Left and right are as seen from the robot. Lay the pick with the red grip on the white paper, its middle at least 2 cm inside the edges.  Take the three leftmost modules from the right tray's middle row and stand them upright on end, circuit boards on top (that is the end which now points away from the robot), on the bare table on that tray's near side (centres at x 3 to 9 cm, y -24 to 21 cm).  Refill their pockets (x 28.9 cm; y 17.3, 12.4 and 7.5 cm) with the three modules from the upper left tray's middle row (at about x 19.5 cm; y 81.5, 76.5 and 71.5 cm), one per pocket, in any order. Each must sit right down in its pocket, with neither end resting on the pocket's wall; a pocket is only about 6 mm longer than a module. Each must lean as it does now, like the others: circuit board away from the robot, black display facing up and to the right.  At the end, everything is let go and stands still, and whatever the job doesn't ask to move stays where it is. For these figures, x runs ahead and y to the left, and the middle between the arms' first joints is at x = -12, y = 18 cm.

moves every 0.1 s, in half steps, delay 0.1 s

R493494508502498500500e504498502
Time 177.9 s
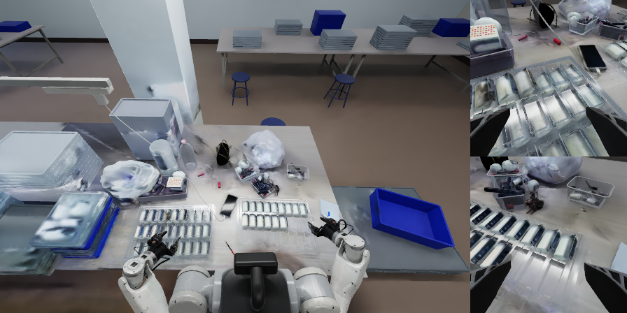C550 R617766353471561574593500536079e595750243 L419762331533556576592498462080e451747228

R476480530506494500500e515496509
R450464558510488499500e533490520
R424448577514482497500e548484532
R400440581514476499500e559476538
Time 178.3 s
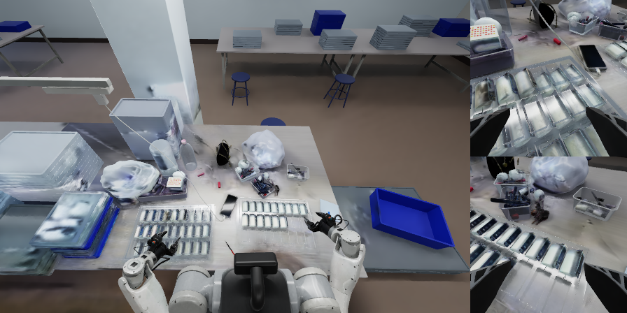C550 R609761361467557575591499541079e599748246 L419762331533556576592498462080e451747228

R382446576510474499500e569466545
R375460561504476496500e573458549
R375480539496476496500e573450549
R385506516488478495500e571442547
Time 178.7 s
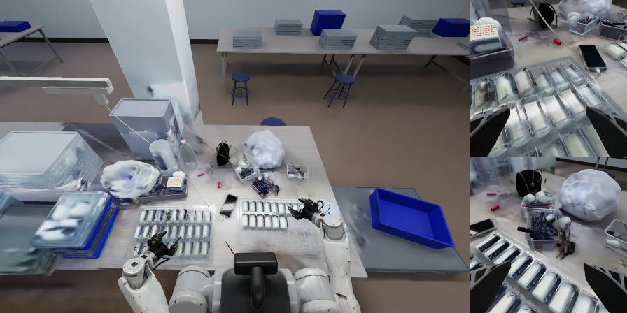C550 R584753374454553571583498555079e611742254 L419762331533556576592498462080e451747228

R406530493483484491500e565436543
R430550475477488486500e560434536
R455562461475492482500e552434532
R481564457475496480500e542438525
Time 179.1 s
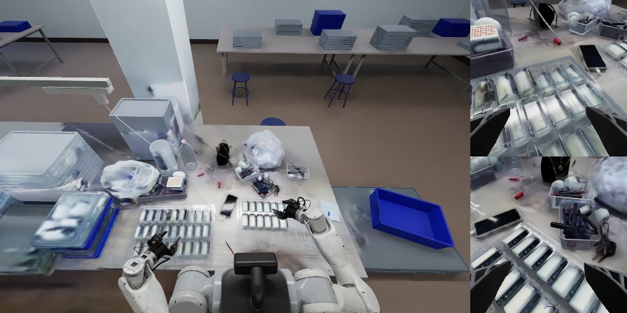C550 R566760373449562560578503563079e622731261 L419762331533556576592498462080e451747228

R497558456477496482500e533446520
R509544465483498487500e523458514
R510526479491500491500e514472507
R505510490496500496500e506488502
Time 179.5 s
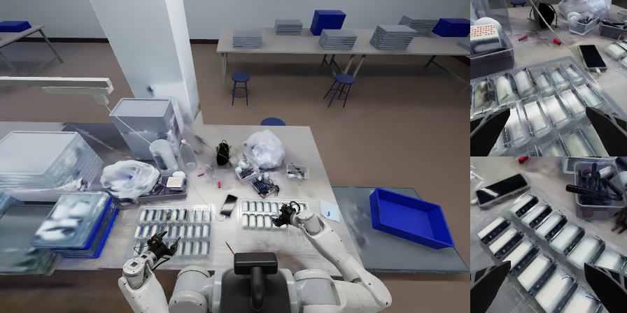C550 R564773363456577547577505564079e629721265 L419762331533556576592498462080e451747228

hold
hold
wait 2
R496498502e498502502
R482498505502502504500e496508506
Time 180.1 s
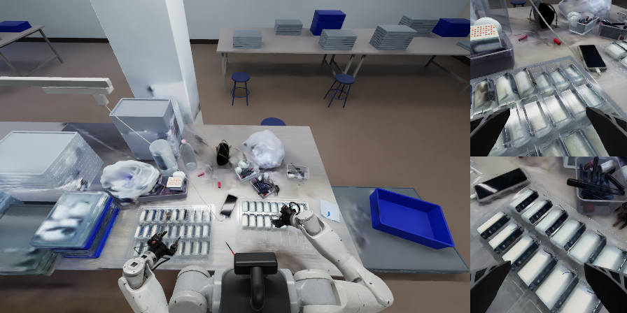C550 R564774363457578546577505564079e630720266 L419762331533556576592498462080e451747228

R457498509503502510500e489518511
R435496513505504516500e485528517
R414490518505504520500e478534526
R396486519504504524500e473538534
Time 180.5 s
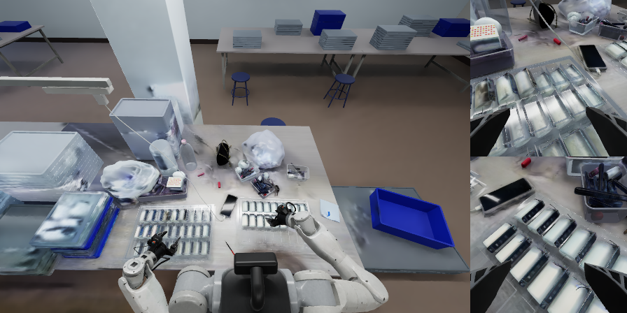C550 R555774364453574548578510562079e627723268 L419762331533556576592498462080e451747228

R380478519504506526500e467540544
R369474513502504526500e462540551
R355470504500502526500e455538561
R350470491498502524500e451532569
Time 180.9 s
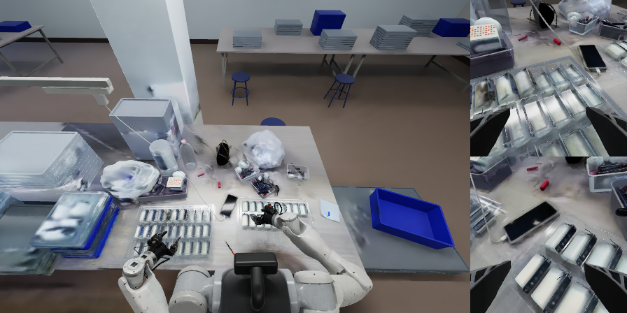C550 R531772366443565551578523558079e621731277 L419762331533556576592498462080e451747228

R347470477495500518500e446526576
R354476461491496511500e442518582
R361480448490494505500e440508586
R379492433488492497500e437496588
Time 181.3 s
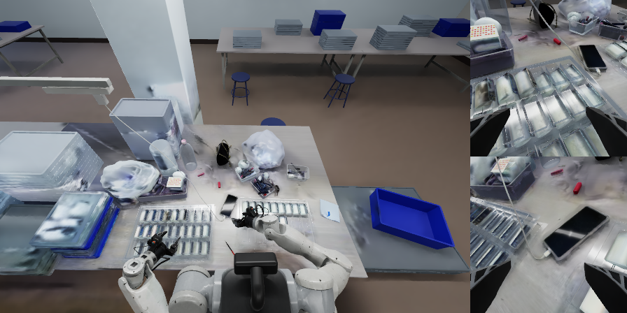C550 R503771358438563546576535555079e611735291 L419762331533556576592498462080e451747228

R397502422489490489500e438488586
R426514418491490479500e438478582
R452522418494488473500e440472576
R475528424498488470500e443466568
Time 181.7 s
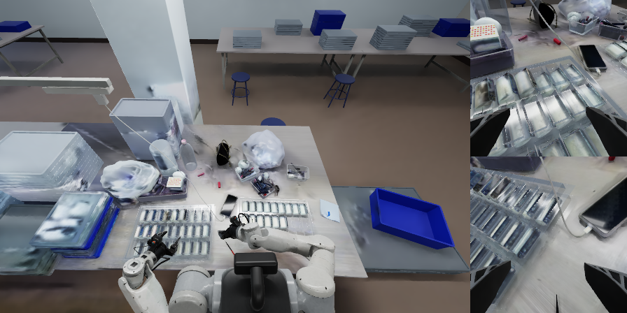C550 R487776341445575536578531555079e599733307 L419762331533556576592498462080e451747228

R499532436500490466500e447464560
R516530447502490466500e452464553
R525526462504492468500e459464543
R530520474506494472500e467470534
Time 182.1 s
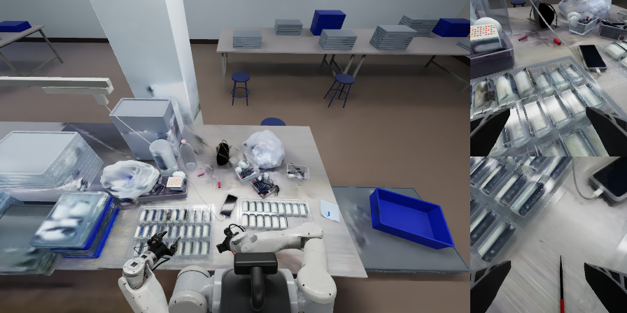C550 R489784328464587532580511559079e589726318 L419762331533556576592498462080e451747228

R523512484505496480500e476476524
R513506491503498488500e485486513
Re494494506
hold
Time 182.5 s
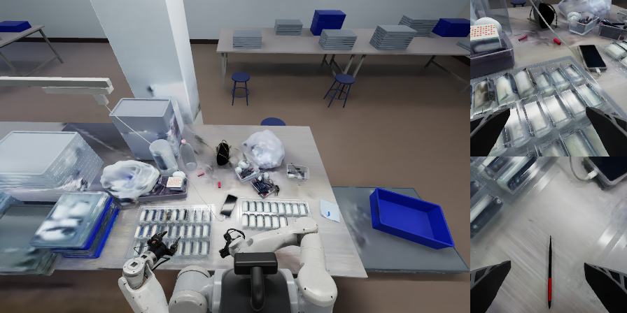C550 R494787325475591534579500561079e585722323 L419762331533556576592498462080e451747228

hold
hold
hold
R502514504500500500460
R501528508500502500460
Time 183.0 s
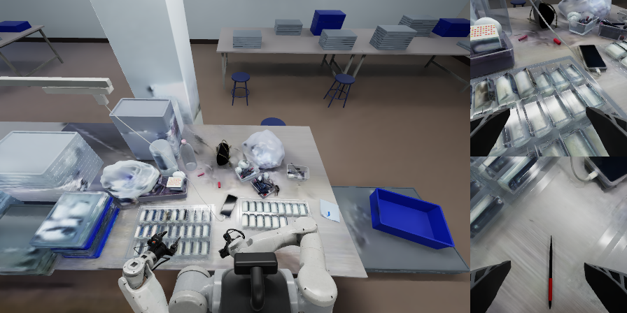C550 R493787325475591534579499561073e584722323 L419762331533556576592498462080e451747228

R503536508500504500460
R504538504500504500470e498494504
R502524500498502500482e495486510
R500514506500500500494
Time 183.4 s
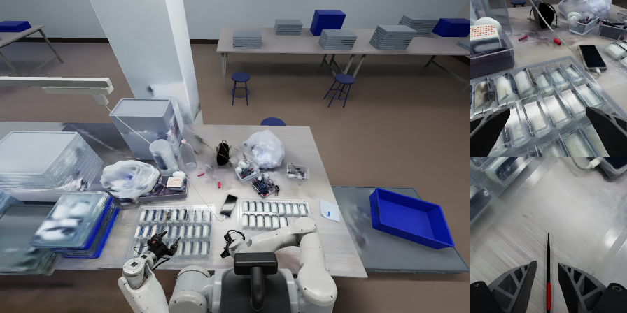C550 R494794326475591534580500559020e584723322 L419762331533556576592498462080e451747228

R498516506
R500522500
R500514498
R500510496e496492506
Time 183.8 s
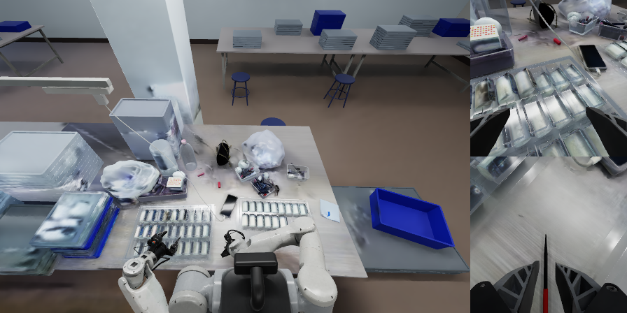C550 R494797327475591534581499559017e584722323 L419762331533556576592498462080e451747228

R498510498e493490508
R498510502
R498508502
R500510500
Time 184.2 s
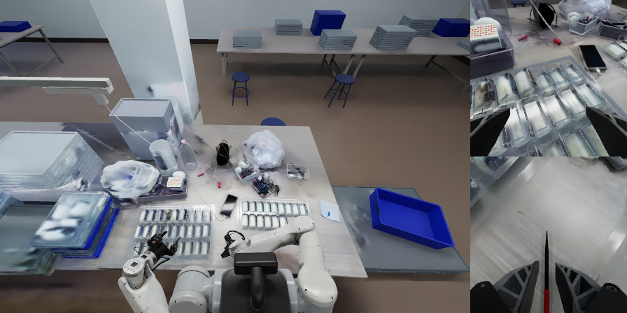C550 R494799327475591534581500559017e583722324 L419762331533556576592498462080e451747228

R498510498
R498510496
R498506496
Re496494506
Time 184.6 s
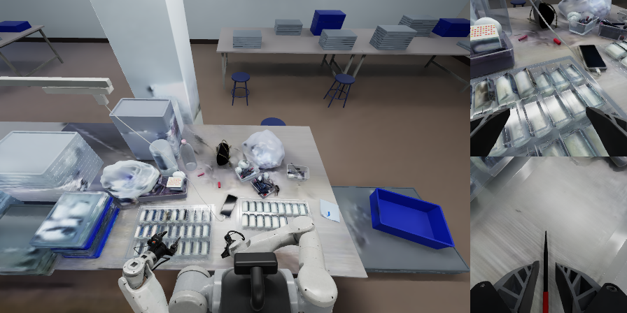C550 R494801327475591534581499559017e583722324 L419762331533556576592498462080e451747228

Re496492506
hold
hold
hold
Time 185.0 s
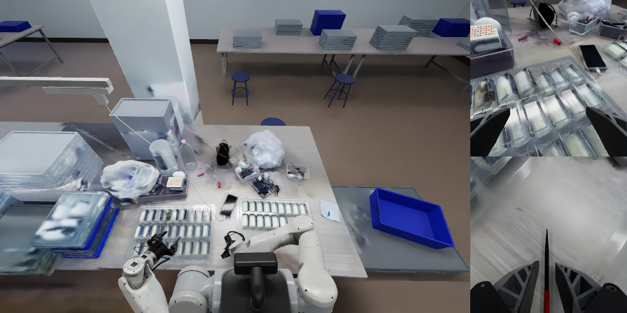C550 R494801326475591534580500559017e582721324 L419762331533556576592498462080e451747228

R500506500
R500512500
R500512500
R500510498
R500506496500500500483
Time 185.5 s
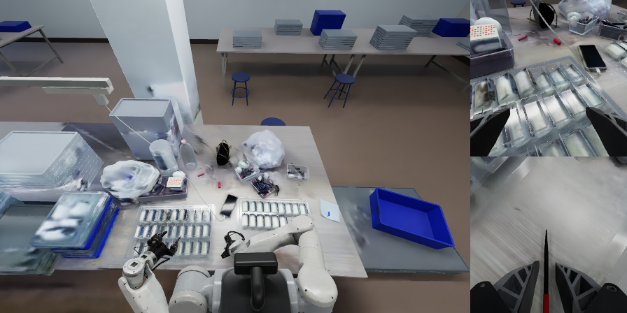C550 R494802327475591534581500559017e582721324 L419762331533556576592498462080e451747228

R500504496500500500483
R500502496500500500495
R502502496
R502502496
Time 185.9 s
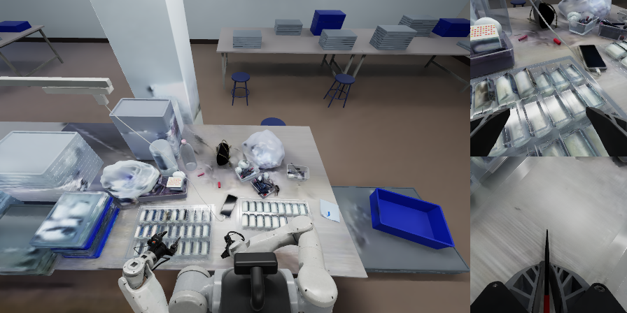C550 R494803327475590535581500559004e582722324 L419762331533556576592498462080e451747228

R502502498
R500490498
R500478498
R498446502
R500420506
R497410508e504444526
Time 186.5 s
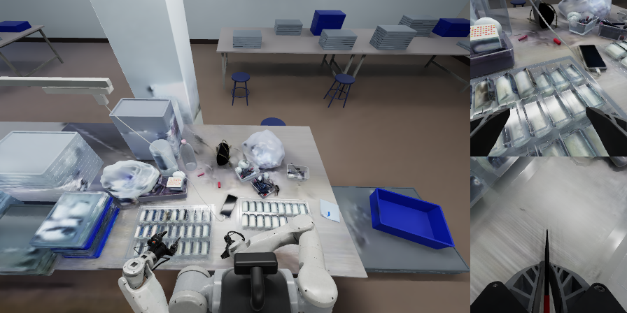C550 R494796325476591533581500559004e582719325 L419762331533556576592498462080e451747228

R499412510e500436528
R497440514
R495476512
R500496504
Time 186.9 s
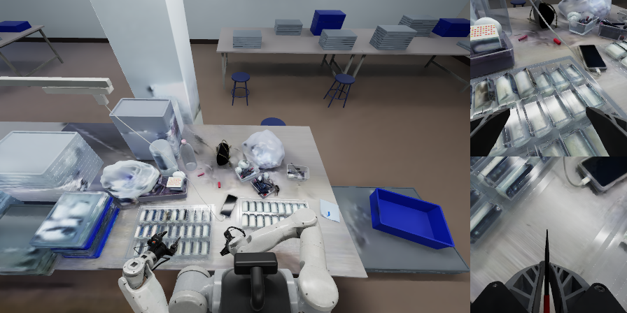C550 R494783326475591534581500559004e582711329 L419762331533556576592498462080e451747228

R498496504
R498496504
R500496504
R500498502
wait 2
R513502511500502498497e508494501
R555510540501510490497e530478498
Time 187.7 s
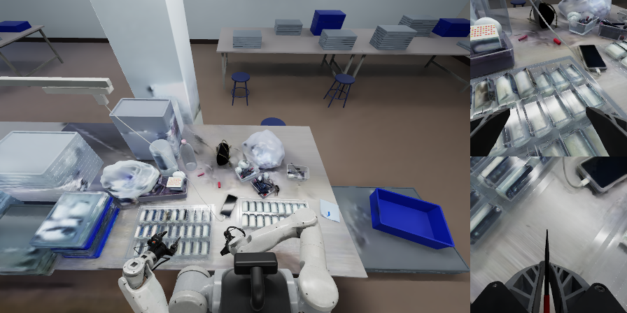C550 R494783327475591534581499559004e584710329 L419762331533556576592498462080e451747228

R613518574501522480497e561456494
R665516604500534474497e585438484
R702502619500544474497e604424470
R724484617502554476497e612418452
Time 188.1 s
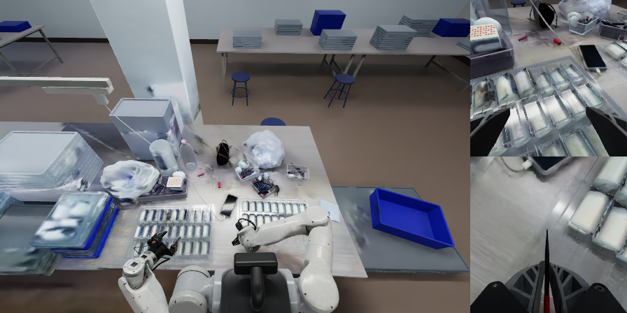C550 R513786337490593535587491549004e592703328 L419762331533556576592498462080e451747228

R730468597499558482497e611422436
R715458572499558490497e604430423
R691456548500558496497e590444416
R654460527500550502497e572460421
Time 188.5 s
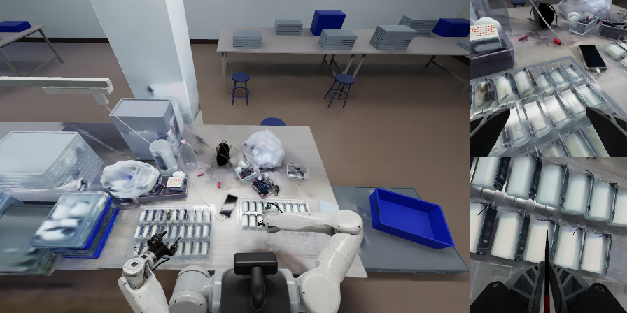C550 R561782356517594530597479509004e615688315 L419762331533556576592498462080e451747228

R611468512500538506497e553474434
R568480507500524504497e531486456
R530490504500510502497e513496481
R508498501
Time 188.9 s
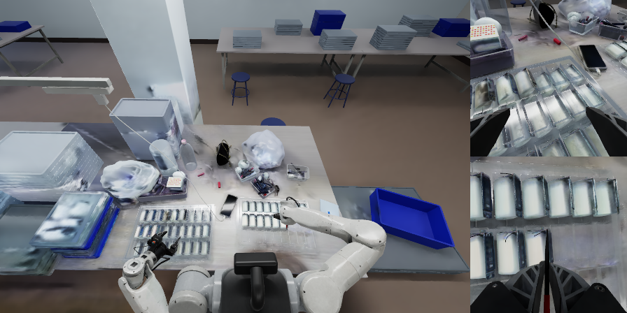C550 R580776358521594525597482487004e625682303 L419762331533556576592498462080e451747228

hold
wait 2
R506502502500502500497e500500500
R517508513500508500497e500502502
R534514529500514500497e498504504
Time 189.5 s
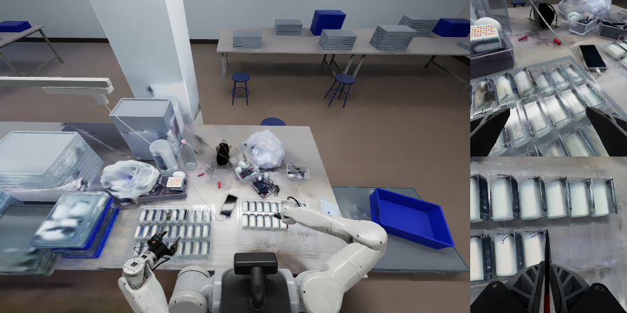C550 R581776359521595525597482486004e625682303 L419762331533556576592498462080e451747228

R549522542500520502497e498508506
R565528549498524502497e495510508
R582530556500530502497e495512508
R598530559502534502497e495512508
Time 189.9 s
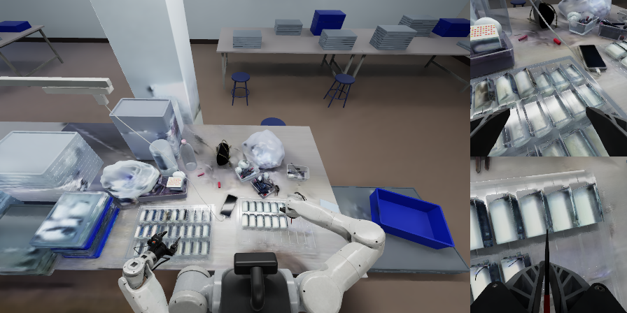C550 R592780368523595521594484471004e625684304 L419762331533556576592498462080e451747228

R612528558502536502497e495514508
R624526557504536502497e493514510
R631520552508538501497e493514510
R637514544510538499497e493516510
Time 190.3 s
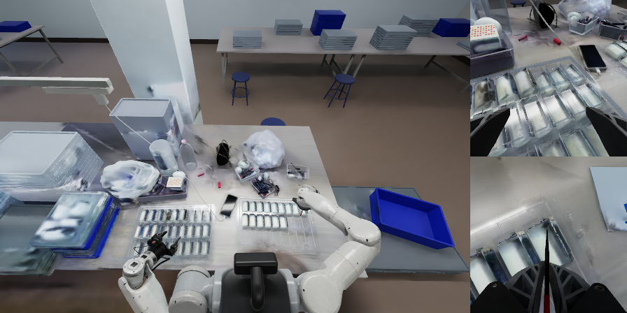C550 R612785380525595519586487450004e624686305 L419762331533556576592498462080e451747228

R640508536510536499497e493516508
R638502526510534499497e493516508
R629496519512532499497e493516508
R617492513512528497497e494514506
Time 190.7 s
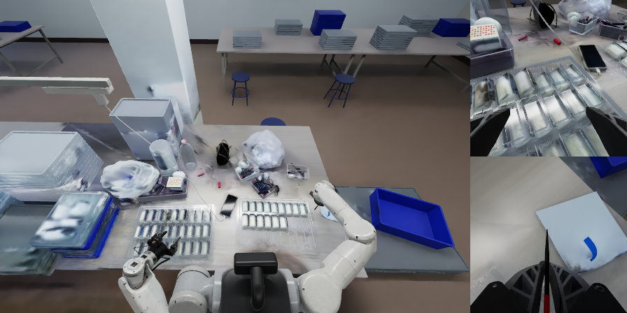C550 R644785389530593519567493426004e622689307 L419762331533556576592498462080e451747228

R604488506510524497497e496512506
R584488502510518497497e496510504
R562490501508514497497e498508504
R536496497504508498497e498506504
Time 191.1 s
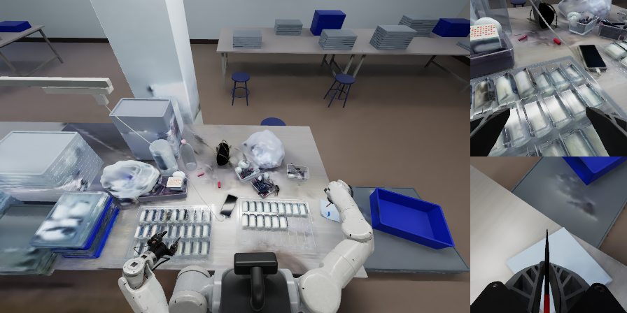C550 R663782390535591522555499416004e622691308 L419762331533556576592498462080e451747228

R512500497e498504502
hold
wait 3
R500526498
R498548496
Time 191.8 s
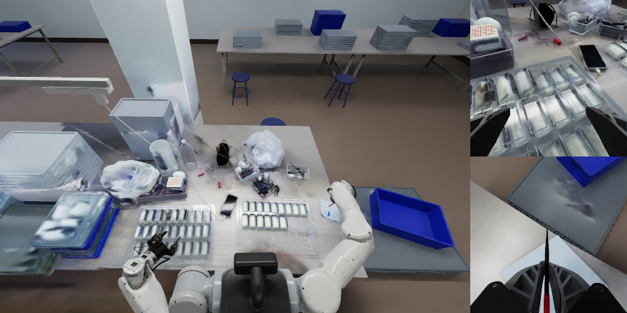C550 R666782390536590523553500415004e621691308 L419762331533556576592498462080e451747228

R494560494
R494554494
R496540494
R496532496
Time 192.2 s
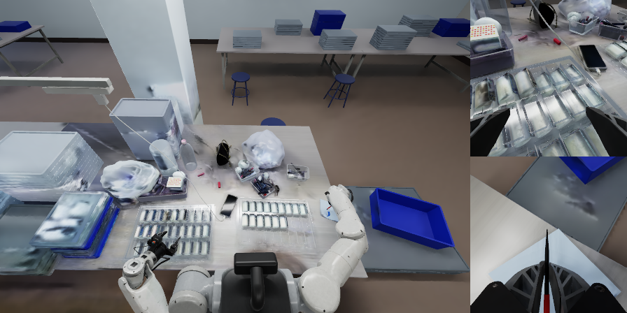C550 R666792389536590523553500415004e619697310 L419762331533556576592498462080e451747228

R498528498
R498526498
R498522500
R496518500
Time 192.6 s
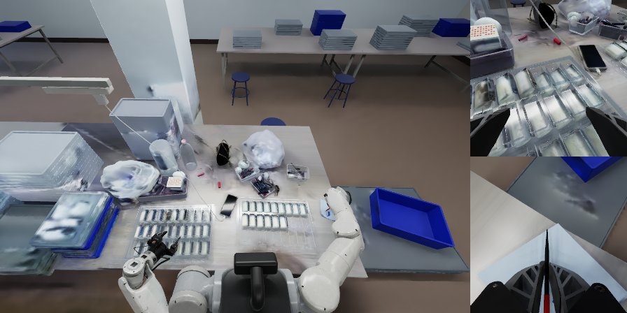C550 R666797389536590523553500415004e617700311 L419762331533556576592498462080e451747228

R496514500
R496512500
R498508500e496516498
R498508502e496518498
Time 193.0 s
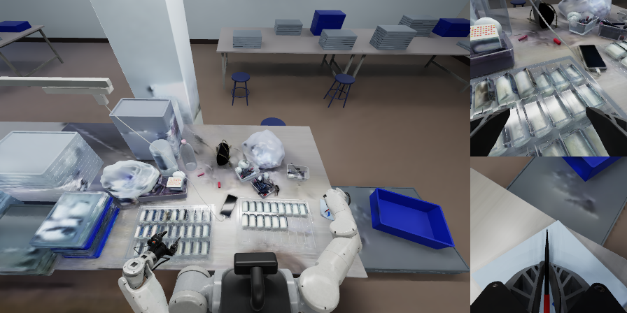C550 R666799389536590522553500415004e616702312 L419762331533556576592498462080e451747228

R500514496
R502514494
R496508500
hold
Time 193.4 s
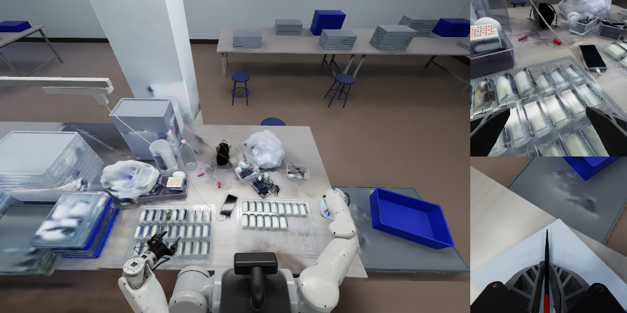C550 R666800389536590522553500415004e615704312 L419762331533556576592498462080e451747228

hold
hold
R498500500500500500519
R498500500500500500519
R500498500500500500513
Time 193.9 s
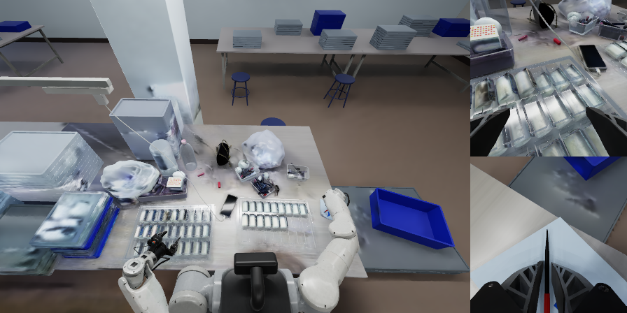C550 R665801389536590522553500415014e615704312 L419762331533556576592498462080e451747228

hold
R502484500500500500529
R502472500500500500529
R496436494500500500516
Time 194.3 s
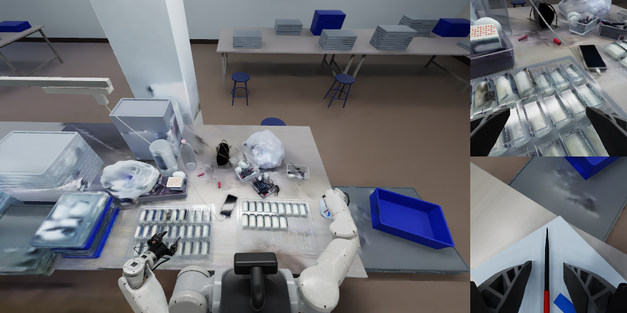C550 R665800388536591522553499415034e616704312 L419762331533556576592498462080e451747228

R489408483
R487392483
R491390481
R497430492
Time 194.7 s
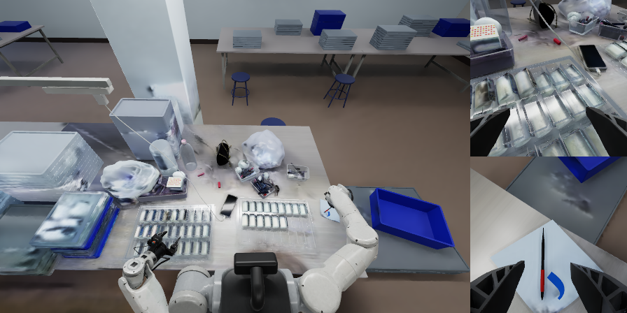C550 R662783385536591520554498416049e625692303 L419762331533556576592498462080e451747228

R502470502
R500496500
hold
hold
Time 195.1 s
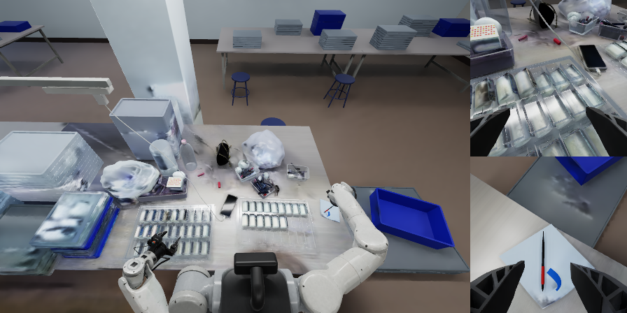C550 R662777384536591522553500415049e628689299 L419762331533556576592498462080e451747228

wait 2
R469506510498494504500e495502508
R379520537493478512500e482508531
R255540558484454525500e460518559
R143554550475432534500e436530582
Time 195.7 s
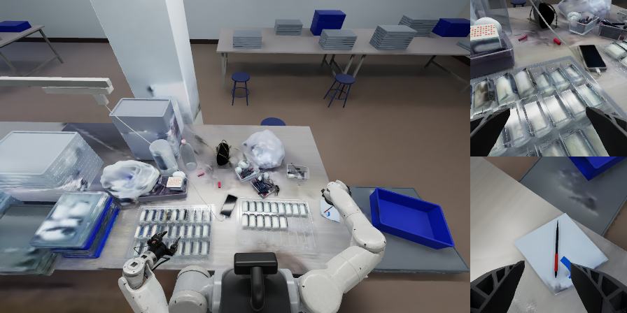C550 R647779389529593522561500421049e626690302 L419762331533556576592498462080e451747228

R260538523484454521500e454524555
R232536489482448525500e444530556
R153528443473430534500e423544565
R225520452480444527500e436534551
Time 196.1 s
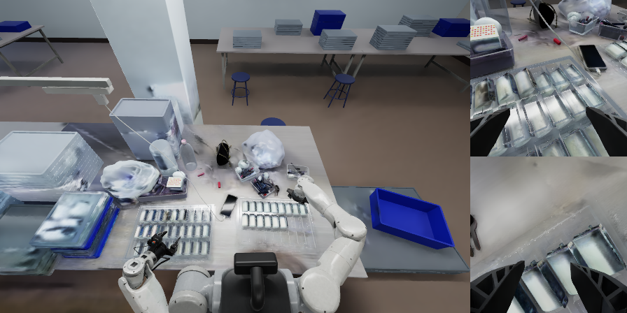C550 R589785391502599515586506450049e615695314 L419762331533556576592498462080e451747228

R253508420482448525500e435538541
R238490387480440529500e427546539
R298490411486454523500e442534530
R361492422489466515500e453528519
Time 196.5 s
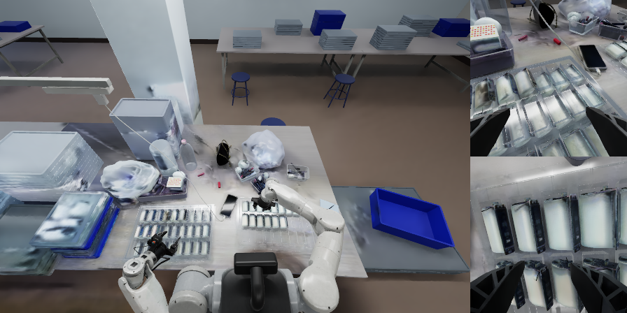C550 R536785375480598498597519486049e602702323 L419762331533556576592498462080e451747228

R400488439491474511500e465522513
R427490457493482510500e475514508
R483500487
R498502498
